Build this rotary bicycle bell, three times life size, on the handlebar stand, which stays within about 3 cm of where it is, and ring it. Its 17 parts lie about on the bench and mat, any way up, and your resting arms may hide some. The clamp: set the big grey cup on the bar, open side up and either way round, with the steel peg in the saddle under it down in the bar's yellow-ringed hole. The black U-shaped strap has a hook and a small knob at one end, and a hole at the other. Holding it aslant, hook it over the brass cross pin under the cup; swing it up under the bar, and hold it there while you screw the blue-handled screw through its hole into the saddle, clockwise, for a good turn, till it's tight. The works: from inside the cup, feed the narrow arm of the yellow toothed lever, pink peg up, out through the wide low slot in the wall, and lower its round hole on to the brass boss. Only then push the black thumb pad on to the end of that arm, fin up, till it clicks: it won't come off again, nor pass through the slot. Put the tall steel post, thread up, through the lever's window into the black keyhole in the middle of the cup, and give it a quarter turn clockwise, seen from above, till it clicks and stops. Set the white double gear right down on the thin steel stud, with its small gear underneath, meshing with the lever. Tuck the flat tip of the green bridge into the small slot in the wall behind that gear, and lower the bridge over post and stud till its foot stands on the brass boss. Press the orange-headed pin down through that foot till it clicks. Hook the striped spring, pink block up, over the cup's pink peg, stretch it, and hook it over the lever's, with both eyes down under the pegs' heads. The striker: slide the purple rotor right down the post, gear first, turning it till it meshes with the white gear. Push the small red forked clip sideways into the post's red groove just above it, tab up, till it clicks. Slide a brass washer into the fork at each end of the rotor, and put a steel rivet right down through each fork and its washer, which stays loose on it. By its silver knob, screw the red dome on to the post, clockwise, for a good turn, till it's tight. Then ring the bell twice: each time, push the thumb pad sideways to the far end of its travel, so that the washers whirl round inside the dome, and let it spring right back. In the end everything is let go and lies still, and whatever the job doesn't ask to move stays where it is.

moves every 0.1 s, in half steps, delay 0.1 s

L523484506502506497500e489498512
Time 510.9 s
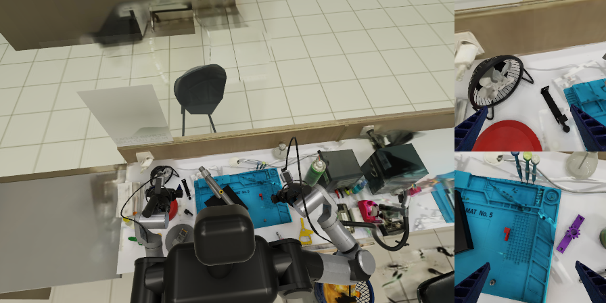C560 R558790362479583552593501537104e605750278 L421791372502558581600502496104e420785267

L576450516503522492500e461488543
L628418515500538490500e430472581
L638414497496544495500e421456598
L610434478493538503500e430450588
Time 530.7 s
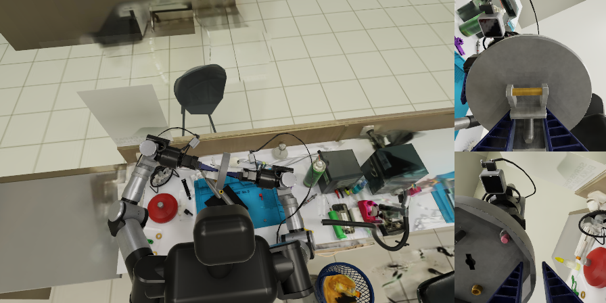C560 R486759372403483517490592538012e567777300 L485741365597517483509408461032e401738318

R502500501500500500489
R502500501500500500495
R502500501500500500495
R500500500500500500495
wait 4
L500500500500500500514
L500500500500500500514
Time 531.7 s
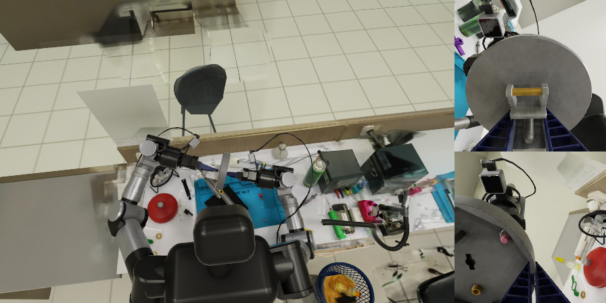C560 R486759372403483517490592538006e566777300 L485741365597517483509408461033e401738318

L500500500500500500512
hold
hold
hold
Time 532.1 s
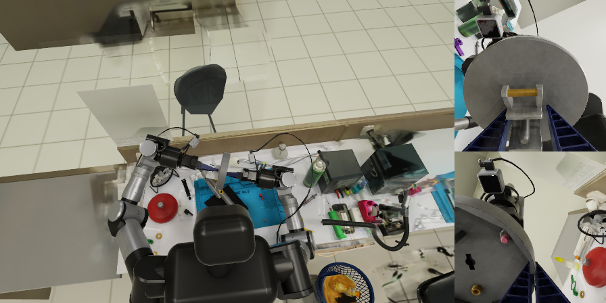C560 R486759372403483517490592537006e567777300 L485741365597516483509408461045e401738318

hold
L471498507
L442492511
L437486515
L438494516498496503500
L434502518498494506500
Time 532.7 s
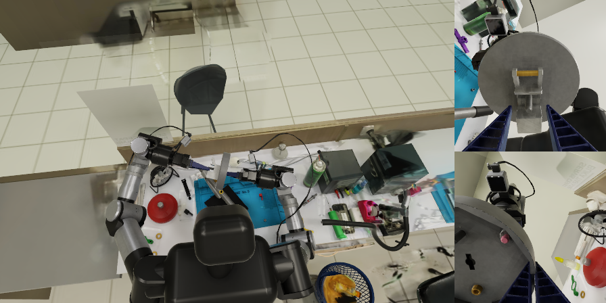C560 R486759372403483517490592537006e567777300 L471740367597519483511408462045e399734318

L445504516500494507500
L463530516499488516500
L470556519496482527500
L482544509496488519500e471490482
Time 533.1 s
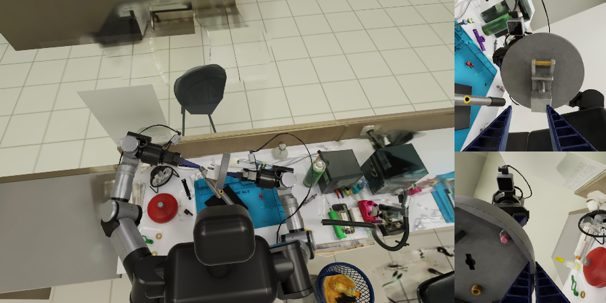C560 R486759372403483517490592537006e567777300 L464746371595530492525410465045e396731316

L484544509496488519500e472488481
L478560514495482528500
L483544508496488519500
L484544506498488518500
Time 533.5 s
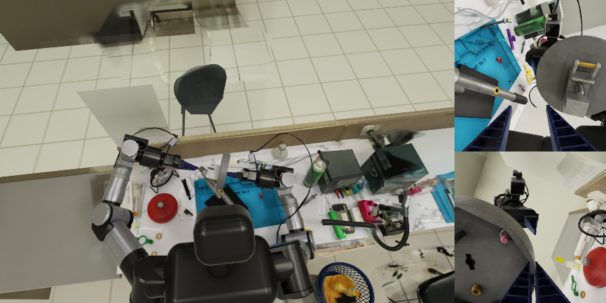C560 R486759372403483517490592537006e567777300 L460756374590545501543414471045e390730312

L477560516496480527500
L483546508496488519500
L485542507496488519500
L478558514496482527500
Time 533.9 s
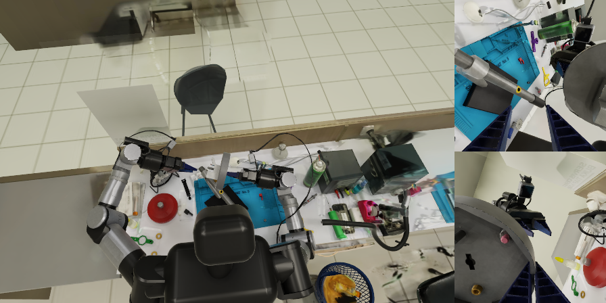C560 R486759372403483517490592537006e567777300 L456764376582557509557421478045e387729309

L483542508499488519500
L484544506496488519500
L475560515495482528500
L484540509496488519500
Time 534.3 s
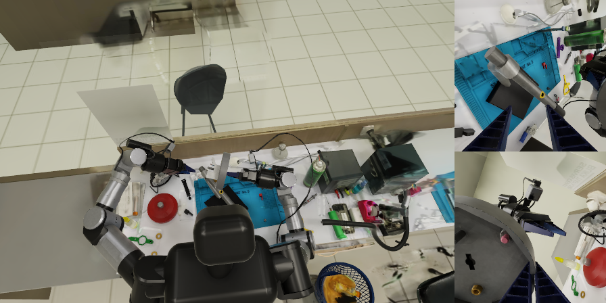C560 R486759372403483517490592537006e567777300 L451776379569571517573432488045e385727308

L485538507498488518500
L474556516496482527500
L485542507498490521500
L489540509499488519500
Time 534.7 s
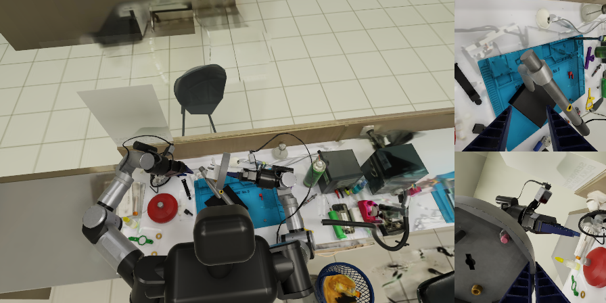C560 R486759372403483517490592537006e567777300 L447785382554581522584445498045e385726309

L478556514496482527500
L485540507496488519500
L489538509498488518500
L477554516496482527500
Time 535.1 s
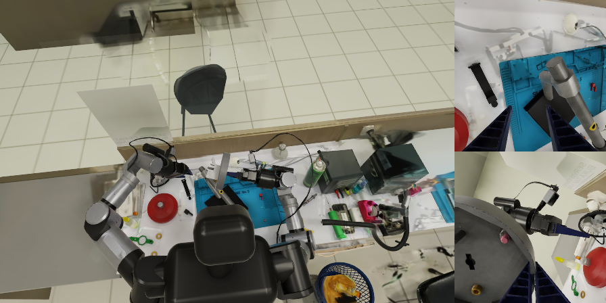C560 R486759372403483517490592537006e567777300 L442795385537589526591460510045e388725311

L488542507496490519500
L486540510496488519500
L474556516496480527500
L487544508496490519500
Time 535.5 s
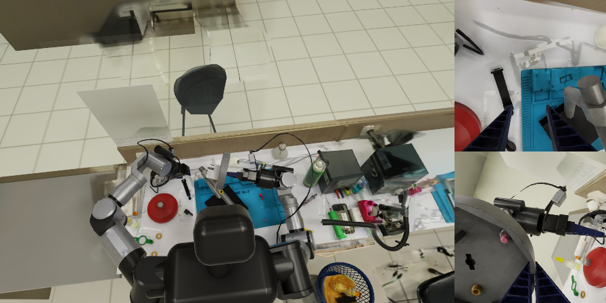C560 R486759372403483517490592537006e567777300 L439804387520594527594474520045e392726314

L484536509498490518500
L477540513498486521500
L485544507496488519500
L489524505497492512500
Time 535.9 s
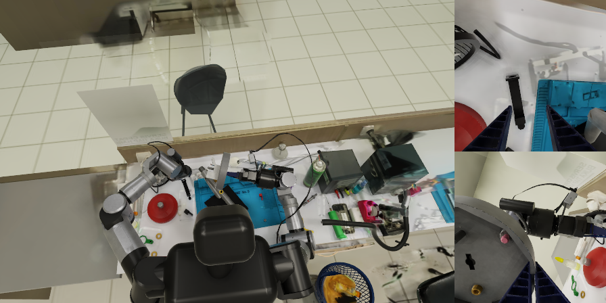C560 R486759372403483517490592537006e567777300 L435812389506596526595486529045e398728318

L492518504498494511500
L488520507498492511500
L491522503499492509500
L489518505499494509500
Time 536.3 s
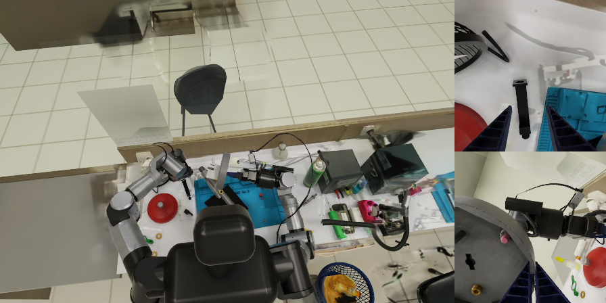C560 R486759372403483517490592537006e567777300 L434816390498597525594493534045e402730321

L493514503498496506500
L495512504498496506500
L492512504500496507500
L496512502498496506500
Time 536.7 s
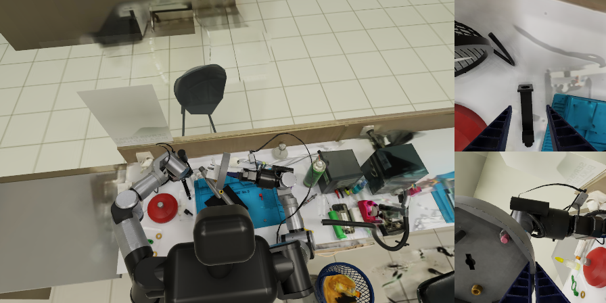C560 R486759372403483517490592537006e567777300 L433818391493597525593498536045e405731322

L494512501498496506500
L496506502
hold
hold
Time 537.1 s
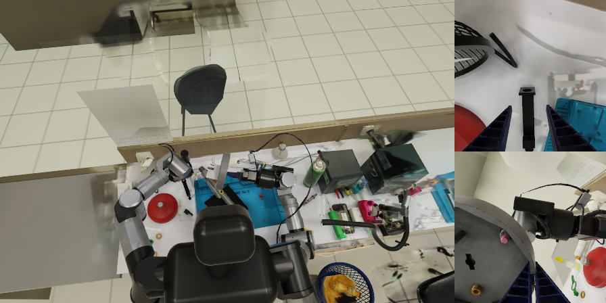C560 R486759372403483517490592537006e568777299 L432820391490597524593500538045e407732323

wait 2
R503504495491506489495
R506506487481512478495
R507506478479514474495
R506506477479514474495
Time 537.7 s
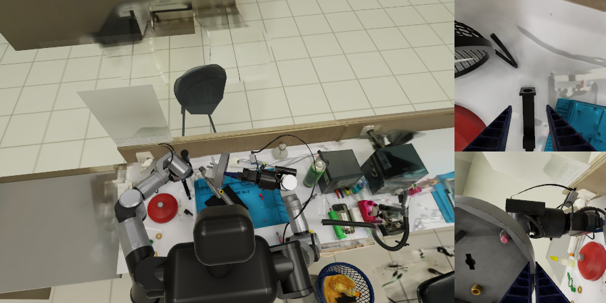C560 R487760370404501527507597524006e575774296 L432820391490597524593500538045e407731323

R505506479479514474495
R505506479479514474495
R505506479481514475495
R506506480482514473495
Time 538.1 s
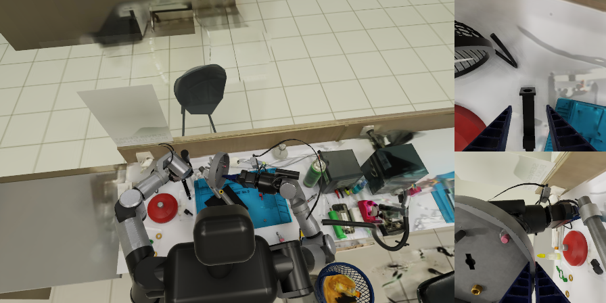C560 R488761367409521535525596508006e585769295 L432820391490597524593500538045e407731323

R506506480480514472495
R505502482479512474495
R505502482481512475495
R506504485482514473495
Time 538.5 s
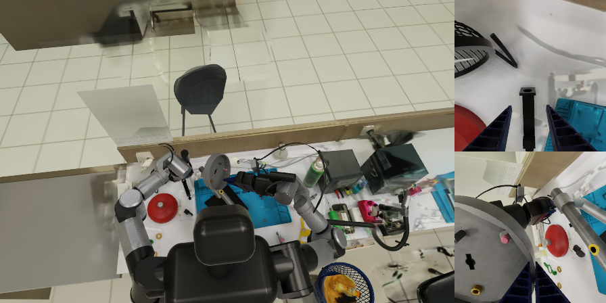C560 R490763363420547538545588485006e591759303 L432820391490597524593500538045e407732323

R504502483482514473495
R506500485482514473495
R506502487482514473495
R508502488482514473495
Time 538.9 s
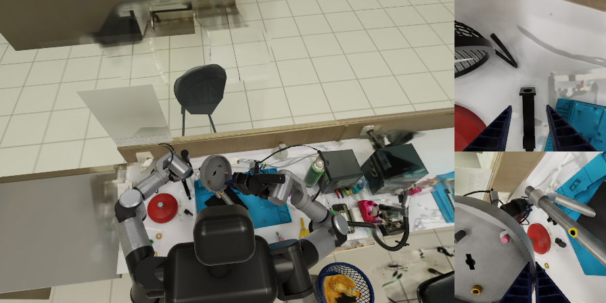C560 R491764359434565537557576469006e590751313 L432820391490597524593500538045e407732323

R508502488481514475495
R508502488479514474495
R508502491479516474495
R506500492481516475495
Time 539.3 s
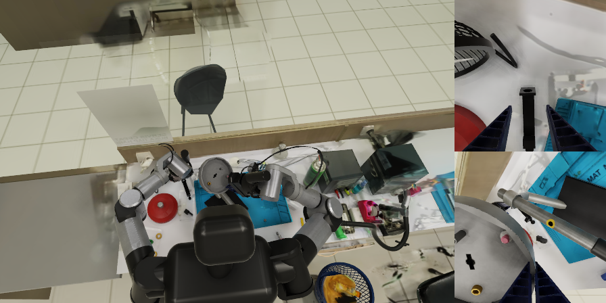C560 R493766356452582531566557451006e583740325 L432820391490597524593500538045e407732323

R507502490481514475495e464432548
R507502490479514474495e466424542
R512502493480518472495
R508502491479516474495
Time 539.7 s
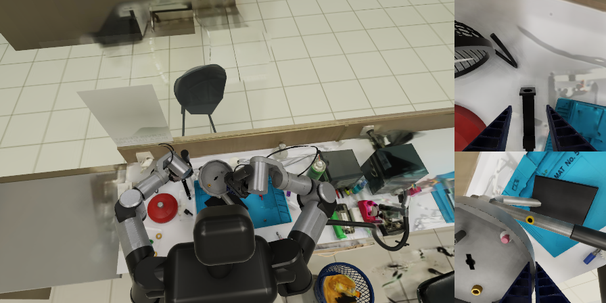C560 R495767351474595519569532435006e574728335 L432820391490597524593500538045e407732323

R507502490479516474495
R508504491479518474495e458440522
R506508492481514478495e471440514
R508512498486514481495
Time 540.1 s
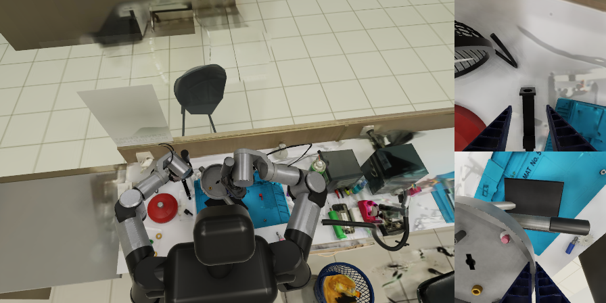C560 R496768349491599507566512426006e566721339 L432820391490597524593500538045e407732323

R507514497488512482495
R504510498492506490495
R501510503e504468498
R502512504499502497495e512460496
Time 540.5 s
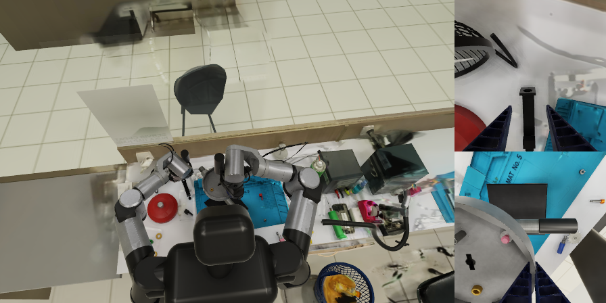C560 R497770347498600501563502423006e562716340 L432820391490597524593500538045e407731323

R506512509
R501512506
R501510506
R502512504e508472496
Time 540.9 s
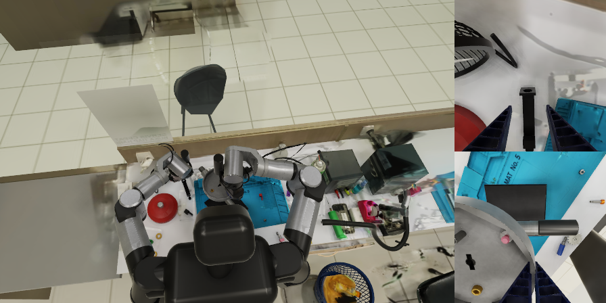C560 R497772347499600501563501422006e563712340 L432820391490597524593500538045e407731323

R502510504e509464494
R506506509
R501508506
R501508506500502500495
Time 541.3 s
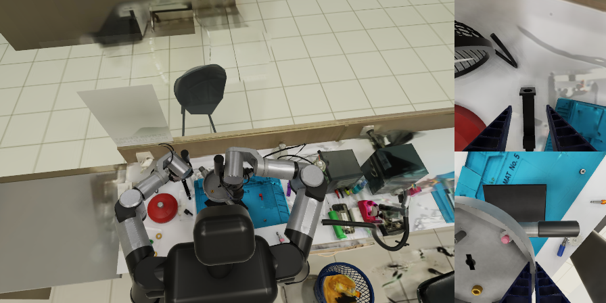C560 R497774347499600501563501422006e564709339 L432820391490597524593500538045e407731323

R502510504e501484498
R502510504e499482497
R504506508
R501508506
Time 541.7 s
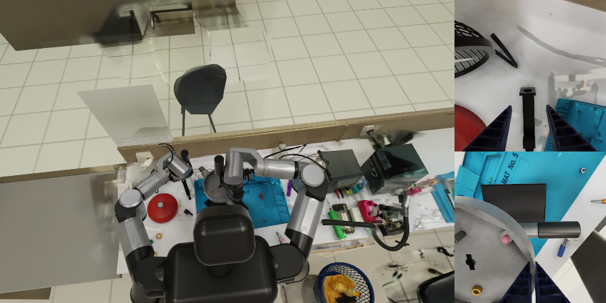C560 R497776347499600500563501422006e564708339 L432820391490597524593500538045e407731323

R501508506501502498495
R502508504
R501508506
R501504506e498490499
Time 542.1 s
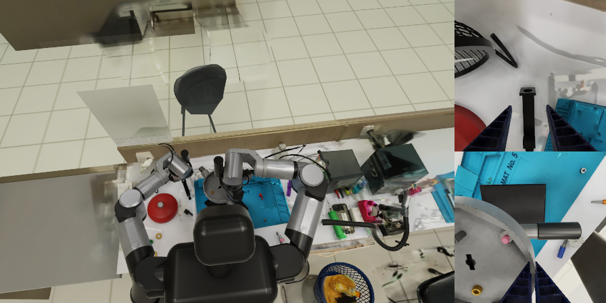C560 R497777347500600500562500422006e564707339 L432820391490597524593500538045e407731323

R501502506e498488499
R502498508
R501500506
R501500506
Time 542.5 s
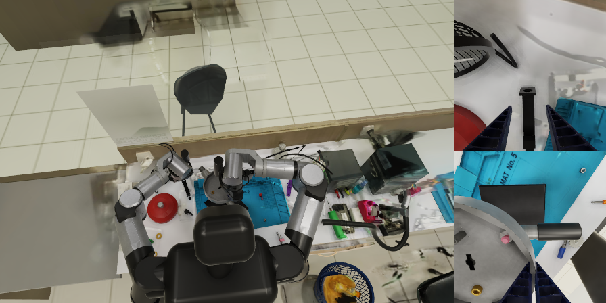C560 R497777347500600500562500422006e564706339 L432820391490597524593500538045e407731323

R501500506
R501500506
R501500506
R501500506
R499500504
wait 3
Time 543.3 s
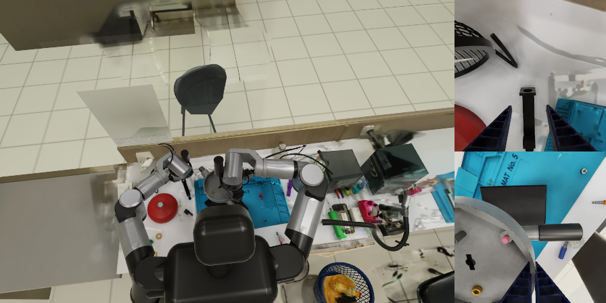C560 R497777348500600501562501421006e564707339 L432820391490597524593500538045e407731323

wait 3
R502508501
R502514501
R501512498
R501512496
R499514497
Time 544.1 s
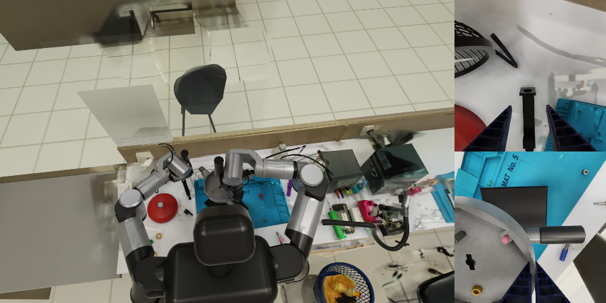C560 R497779348500600501562501421006e564708339 L432820391490597524593500538045e407731323

R502514497
R501512498
R500512500
R502512501
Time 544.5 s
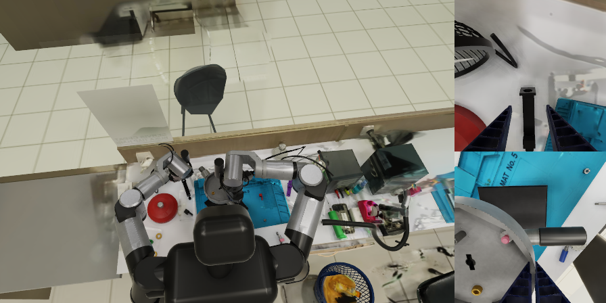C560 R497781348500600501562500422006e564708339 L432820391490597524593500538045e407731323

R500510500
R500510500
R500510500
R502510501
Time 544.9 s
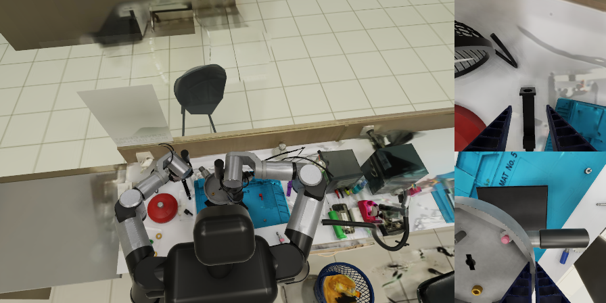C560 R497783348500600501562500422006e564709339 L432820391490597524593500538045e407731323

R502508501
R500508500
R500506500
R500506500
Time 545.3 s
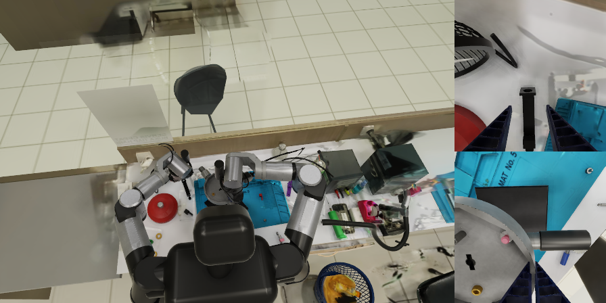C560 R498785348500600501562500422006e564710339 L432820391490597524593500538045e407731323

R500508500
R502510501
R502510501
R500508500
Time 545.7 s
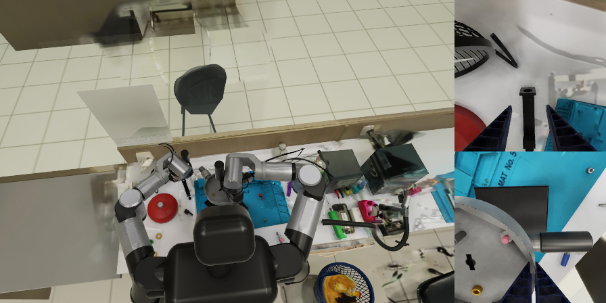C560 R498786348500600501562500422006e564711339 L432820391490597524593500538045e407731323

R500506500
hold
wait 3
R500502500500500500514
R500502500500500500514
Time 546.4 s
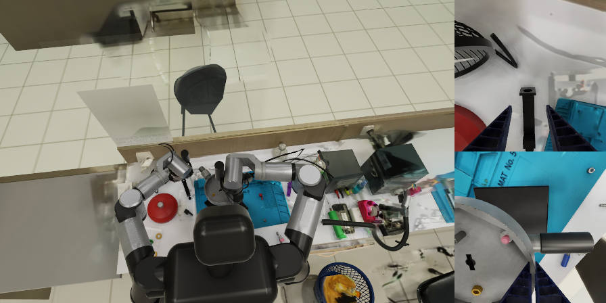C560 R497786348500600501562501422008e564711339 L432820391490597524593500538045e407731323

R500502500500500500511
hold
R502502497
R502502497
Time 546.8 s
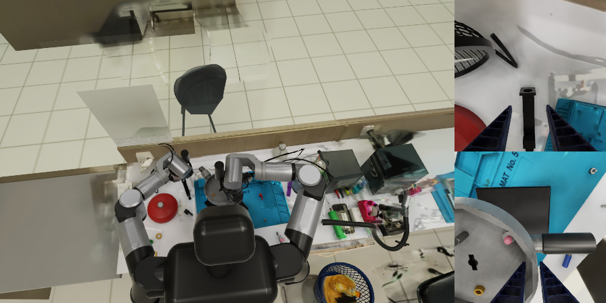C560 R498786347500600501562500422019e564708339 L432820391490597524593500538045e407731323

R502502497
R502502497
R502502497
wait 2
R501474498e498486499
R501416496e497454493
R497368493502496501500e498428489
R496384492503496502500e499438487
R497444498e500470493
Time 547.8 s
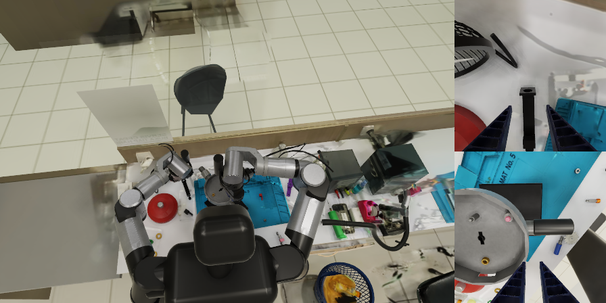C560 R498766345500600500564500423019e564702338 L432820391490597524593500538045e407731323

R499488502
hold
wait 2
R502500504502498501500e503500499
R505502511503492502500e508504498
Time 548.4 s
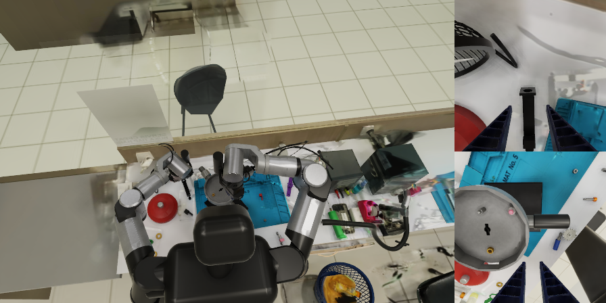C560 R498766346499600501565501424019e565700337 L432820391490597524593500538045e407731323

R510504517506486502500e514508497
R514506522508480503500e519512496
R520508528512472503500e526516494
R525512534514468505500e532520493
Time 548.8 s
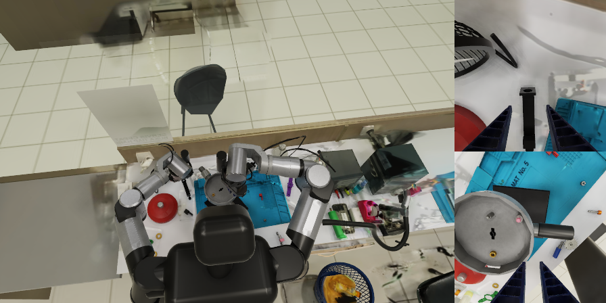C560 R501767351497600507575507434019e568702337 L432820391490597524593500538045e407731323

R529512539515466503500e534522489
R534512543517464500500e534522489
R538510543518460498500e536522486
R541510543519460496500e537520484
